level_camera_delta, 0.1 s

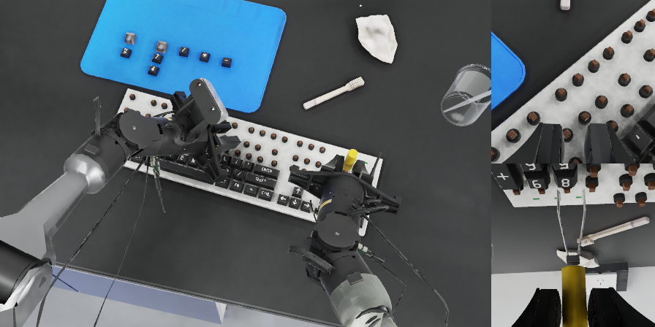R 158 875 338, 24 59 77, -96 0 29, 13. L -31 921 410, 65 69 32, 45 -1 -89, 10. Camera 990, 0 93 36, 100 0 0

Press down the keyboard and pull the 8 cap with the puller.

R501508499498499501487 L531489474499512489501
